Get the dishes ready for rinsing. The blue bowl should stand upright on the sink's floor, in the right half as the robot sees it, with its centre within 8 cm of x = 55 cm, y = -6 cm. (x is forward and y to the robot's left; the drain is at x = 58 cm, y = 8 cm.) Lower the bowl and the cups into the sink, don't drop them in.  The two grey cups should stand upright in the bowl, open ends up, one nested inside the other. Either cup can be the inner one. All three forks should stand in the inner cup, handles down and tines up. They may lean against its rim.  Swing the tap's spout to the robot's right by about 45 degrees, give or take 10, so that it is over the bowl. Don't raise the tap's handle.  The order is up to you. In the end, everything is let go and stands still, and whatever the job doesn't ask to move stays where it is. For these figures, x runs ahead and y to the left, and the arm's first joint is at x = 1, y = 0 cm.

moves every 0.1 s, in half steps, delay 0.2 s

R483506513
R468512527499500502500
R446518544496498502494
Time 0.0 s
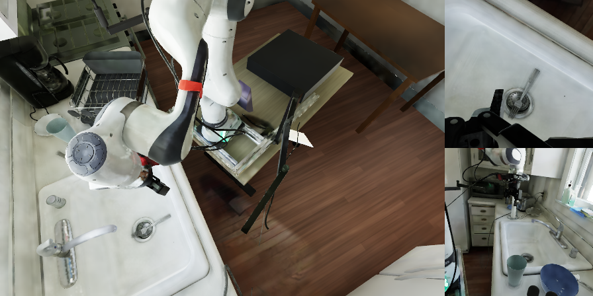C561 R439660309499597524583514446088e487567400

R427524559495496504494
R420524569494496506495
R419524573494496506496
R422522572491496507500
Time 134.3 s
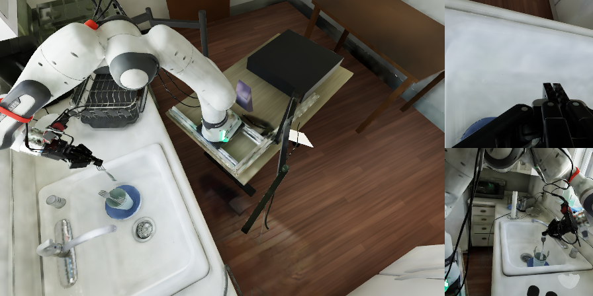C561 R379683331578562490526454415005e427596377

R480498486496506491495
R482494491498504492495
R482494494498504492495
R484494500500504496495
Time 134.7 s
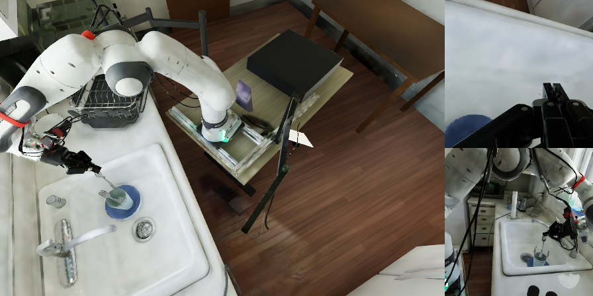C561 R378685327581556484520447418005e423601376

R484494500500504496495
R486496501501506494495
R487494502501504494495
R487492506505504496495
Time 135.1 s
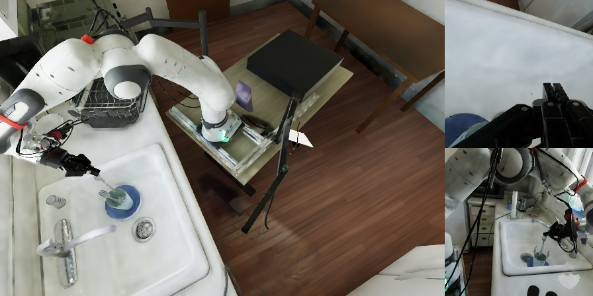C561 R377686324583553481518444419005e421604376

R488492509505502499495
R488488512507502500495
R490486513507502500495
R490486513507502500495
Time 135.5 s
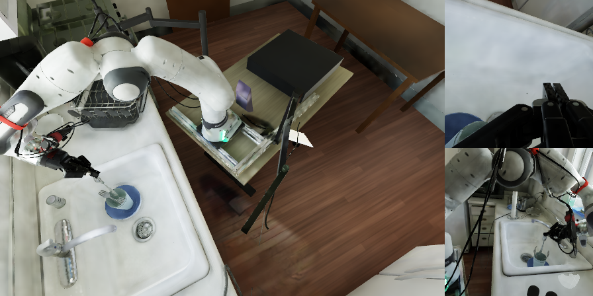C561 R377687323583552480516442420005e420606377

R490488513507502500495
R490490513507502500495
R494494510507502500495
R498500508
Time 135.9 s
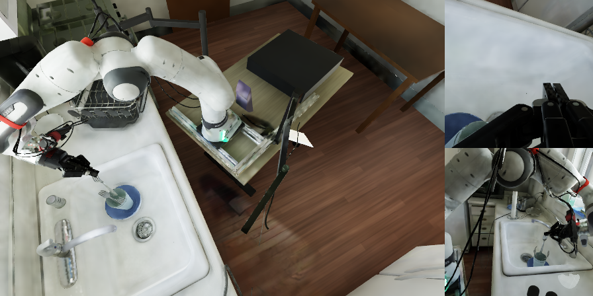C561 R376685324583552479515443419005e419606377

R500504504
R501504503
R502504504
R501502503
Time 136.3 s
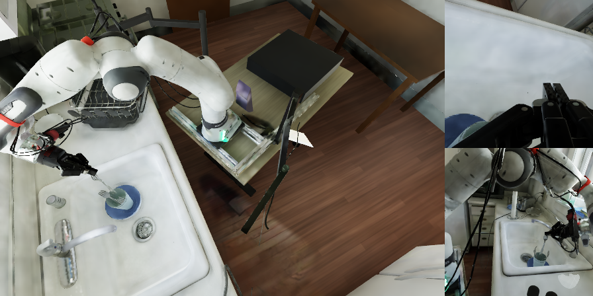C561 R375685325583552479514444418005e419606377

hold
hold
hold
hold
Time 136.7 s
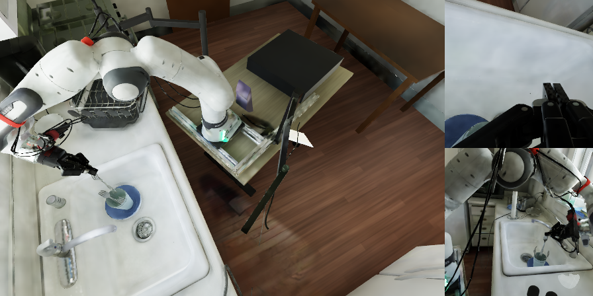C561 R375685325583552480515445418005e419606377

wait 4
R502522501
R502544501
R500574500
R498598499
R498582499
R499586497
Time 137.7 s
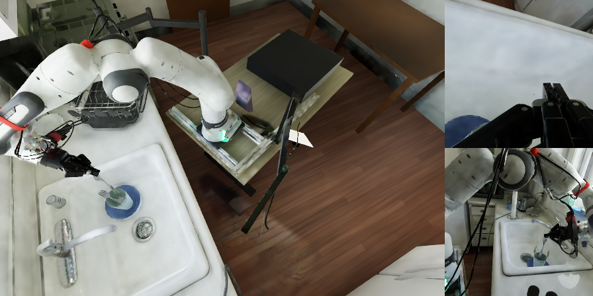C561 R376691326584551481514446417005e418609376

R498584496495500504495
R497568498496500507495
R497566498497500505495
R497560498497500505495
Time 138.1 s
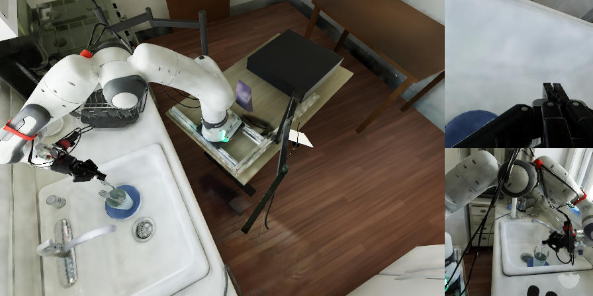C561 R376703326584551481514446417005e416614375

R497556498495500504495
R495552497495500504495
R495544497495500504495
R492538498496500507495
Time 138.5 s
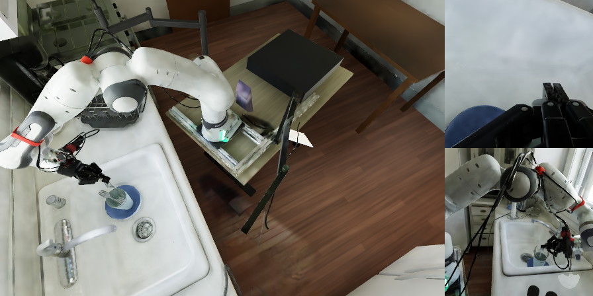C561 R376710326584550481514446417005e414617374

R490532497496500507495
R490530497496500507495
R492530498497500505495
R492532498495500504495
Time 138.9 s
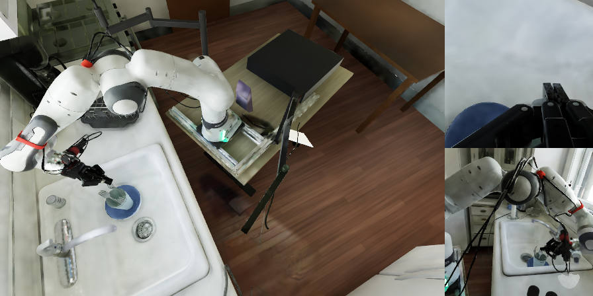C561 R376714326584551481514446417005e414619374

R492530498495500504495
R492526498495500504495
R492520498497500505495
R490514497497500505495
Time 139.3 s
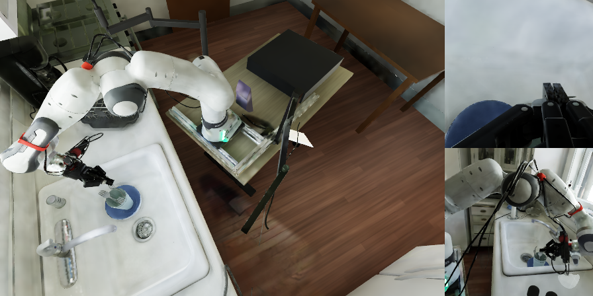C561 R377716326584551482514446417005e413620374

R490512497497500505495
R492512498497502505495
R492512498495502504495
R494510499
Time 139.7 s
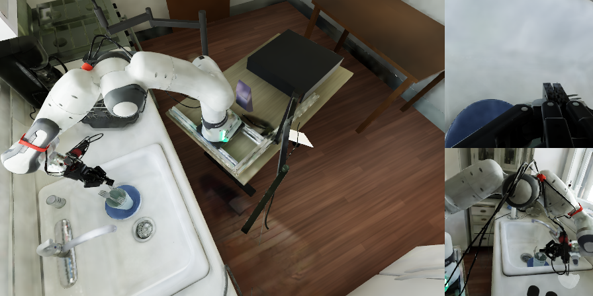C561 R376717326584551482515446417005e413621374

R498506499
hold
hold
hold
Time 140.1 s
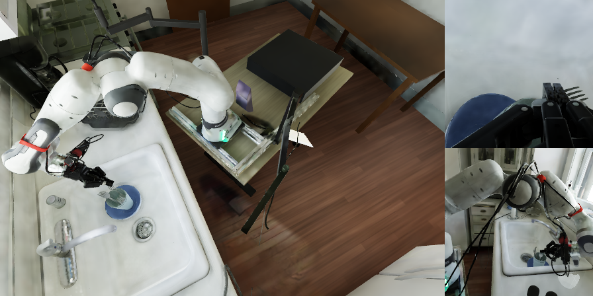C561 R375718325583552481516445418005e413621374

hold
hold
hold
hold
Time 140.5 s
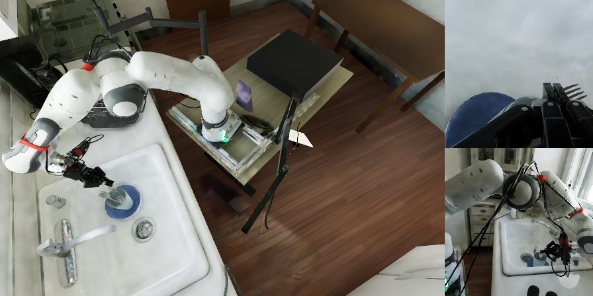C561 R375718325583552480515444418005e413621374

hold
hold
hold
R500496500
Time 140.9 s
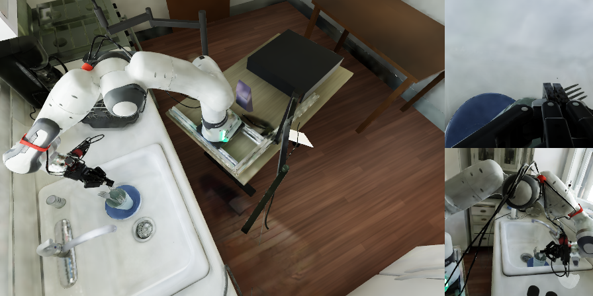C561 R376719326583552480515444418005e413621374

R500496500
R500496500
R500496500
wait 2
R500500500500500500521
R500500500500500500521
R500500500500500500520
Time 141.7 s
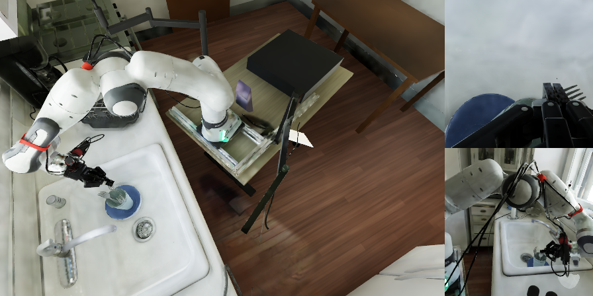C561 R376718326583552480515444418005e413620374

R500500500500500500511
hold
hold
hold
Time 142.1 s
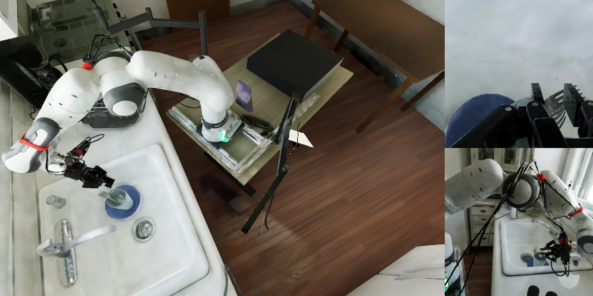C561 R376718326583552480515444418026e413620374

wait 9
R490480501
R479460504
R477426491505502508509
R477400479507502516509
R497390454512504526513
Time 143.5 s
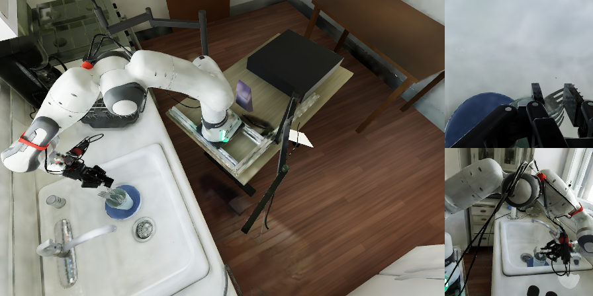C561 R374715325582553479516444419027e414617375

R520396435518506536505
R542410422523508544510
R556420422527508549505
R562426427528508551510
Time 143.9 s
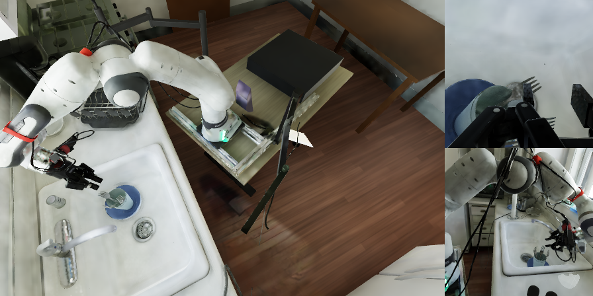C561 R372700315572566478521449416041e422605374

R559428435525510552506
R558426434525510552510
R557426432523510551505
R552438433524510549509
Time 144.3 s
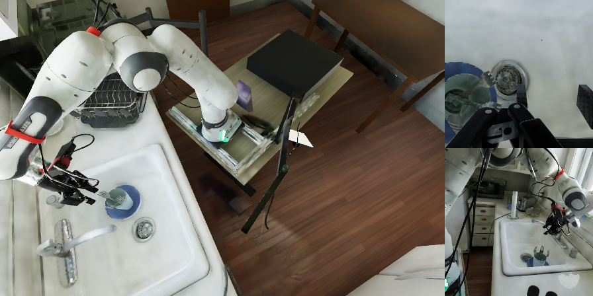C561 R380689300552584484529465411052e439589371

R545450432522510548505
R532468449517510538500
R525486450516510540500
R522496448518510543500
